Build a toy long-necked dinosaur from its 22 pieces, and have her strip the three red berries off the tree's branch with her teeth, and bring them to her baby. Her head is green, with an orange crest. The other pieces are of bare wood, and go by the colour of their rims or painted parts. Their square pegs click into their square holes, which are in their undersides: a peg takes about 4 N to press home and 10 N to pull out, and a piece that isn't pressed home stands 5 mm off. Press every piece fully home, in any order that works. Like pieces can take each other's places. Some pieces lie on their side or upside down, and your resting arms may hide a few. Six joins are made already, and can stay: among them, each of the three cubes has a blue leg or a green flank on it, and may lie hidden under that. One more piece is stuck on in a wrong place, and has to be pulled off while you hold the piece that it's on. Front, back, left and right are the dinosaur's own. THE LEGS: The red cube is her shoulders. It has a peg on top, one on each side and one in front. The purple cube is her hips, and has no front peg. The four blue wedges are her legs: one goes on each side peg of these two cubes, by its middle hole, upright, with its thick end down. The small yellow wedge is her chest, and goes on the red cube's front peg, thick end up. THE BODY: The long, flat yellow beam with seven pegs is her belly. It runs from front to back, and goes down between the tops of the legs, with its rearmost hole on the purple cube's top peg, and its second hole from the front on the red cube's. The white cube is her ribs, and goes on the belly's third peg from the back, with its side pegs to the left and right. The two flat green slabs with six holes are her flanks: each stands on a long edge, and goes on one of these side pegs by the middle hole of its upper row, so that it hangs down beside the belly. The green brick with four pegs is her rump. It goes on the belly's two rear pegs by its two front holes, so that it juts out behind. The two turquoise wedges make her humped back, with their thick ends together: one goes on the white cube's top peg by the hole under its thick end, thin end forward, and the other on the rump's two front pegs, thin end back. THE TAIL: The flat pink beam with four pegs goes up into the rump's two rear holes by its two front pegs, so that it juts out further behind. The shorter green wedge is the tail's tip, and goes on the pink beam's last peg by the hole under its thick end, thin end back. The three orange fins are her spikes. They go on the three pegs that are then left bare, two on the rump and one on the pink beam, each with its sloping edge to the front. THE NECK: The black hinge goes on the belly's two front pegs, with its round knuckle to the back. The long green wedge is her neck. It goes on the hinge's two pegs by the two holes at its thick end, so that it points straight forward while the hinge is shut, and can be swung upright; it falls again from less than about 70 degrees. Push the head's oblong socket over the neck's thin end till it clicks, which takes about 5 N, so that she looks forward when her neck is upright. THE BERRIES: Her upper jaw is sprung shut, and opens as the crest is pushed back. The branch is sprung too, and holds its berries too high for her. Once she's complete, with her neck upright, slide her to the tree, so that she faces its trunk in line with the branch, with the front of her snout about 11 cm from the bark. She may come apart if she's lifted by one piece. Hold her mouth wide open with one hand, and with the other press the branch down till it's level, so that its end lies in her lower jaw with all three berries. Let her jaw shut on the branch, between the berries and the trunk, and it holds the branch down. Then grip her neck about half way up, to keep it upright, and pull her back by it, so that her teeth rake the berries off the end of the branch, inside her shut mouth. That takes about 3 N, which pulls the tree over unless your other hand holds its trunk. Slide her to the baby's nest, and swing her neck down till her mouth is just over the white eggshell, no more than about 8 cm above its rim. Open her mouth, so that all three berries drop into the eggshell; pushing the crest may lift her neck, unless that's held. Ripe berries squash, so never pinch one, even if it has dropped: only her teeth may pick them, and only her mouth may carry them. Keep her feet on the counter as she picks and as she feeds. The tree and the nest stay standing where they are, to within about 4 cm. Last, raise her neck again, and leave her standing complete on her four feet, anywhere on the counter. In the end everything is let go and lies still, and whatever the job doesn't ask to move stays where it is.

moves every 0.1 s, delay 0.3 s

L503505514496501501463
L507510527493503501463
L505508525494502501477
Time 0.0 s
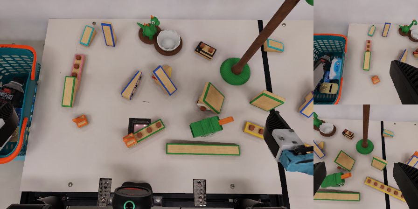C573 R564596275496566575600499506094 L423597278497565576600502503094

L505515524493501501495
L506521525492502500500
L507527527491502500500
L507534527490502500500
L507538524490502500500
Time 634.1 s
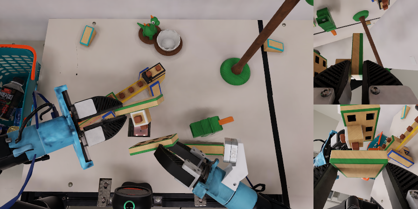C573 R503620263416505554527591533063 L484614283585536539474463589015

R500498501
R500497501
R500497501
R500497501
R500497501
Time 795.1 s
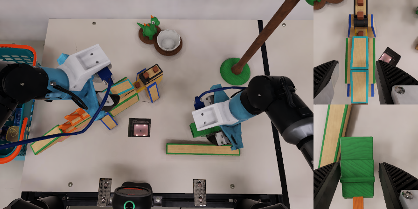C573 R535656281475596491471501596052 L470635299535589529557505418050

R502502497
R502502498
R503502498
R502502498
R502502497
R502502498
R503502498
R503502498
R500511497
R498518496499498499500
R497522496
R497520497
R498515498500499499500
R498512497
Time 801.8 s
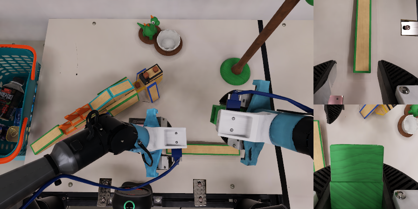C573 R538626283465586536510465593043 L510663266547588503501503400057

R512496499498512499490 L499504497
R509495499499509500490 L498504496
R506494499500506500490 L498504496
R504492500502503500490 L498504497
R503492500502502499490 L499504497
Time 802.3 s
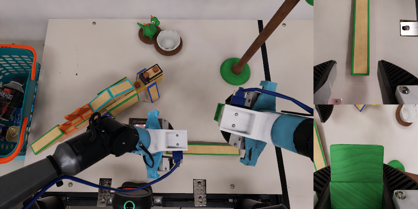C573 R541627283470588537522469592043 L510663266547588503500504400057

R503492500 L499504496
R503492500502502499490 L498504497
R504492500503502500490 L498503497
R504492500503502500490 L498503497
R503492501 L498503497
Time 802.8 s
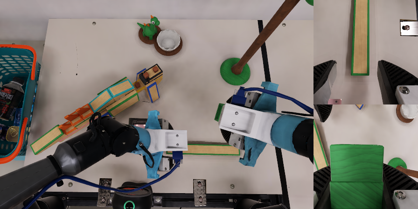C573 R541627282471588537523469592043 L511663265547588503500504400057

R503492501 L498503497
R503492501 L498503497
R503492501 L499503497
R502492501 L499502498
R503492501
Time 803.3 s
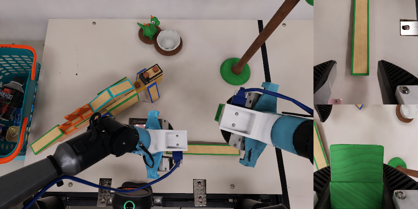C573 R541627282471588537523469592043 L510664265547588503500504400057

R503492501
R503493501
R503492501
R503492501 L505507499
R503492501 L509513499
R503492501 L510517499
R503492501 L508516500
R503492501 L505511500
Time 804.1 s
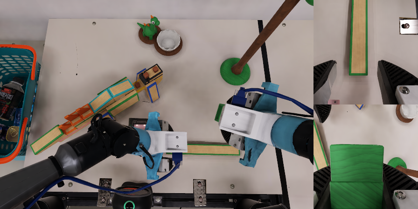C573 R541627282471588537523469592043 L511666265547588503499504400057

R503492501 L505508500
R502493501 L505508500
R502495501 L505508500
R502497501 L505508500
R501498501 L505508500
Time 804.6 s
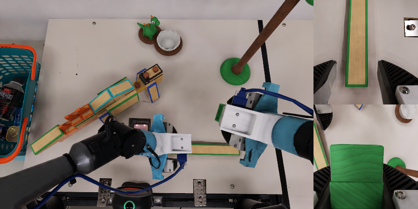C573 R541626282471588538523468592043 L514671264547588503499504400057

R501498501 L504507500
R501497501 L503504500
R501498501 L502501500
R501498500 L501500500500500501460
R501498500 L500500501500500501460
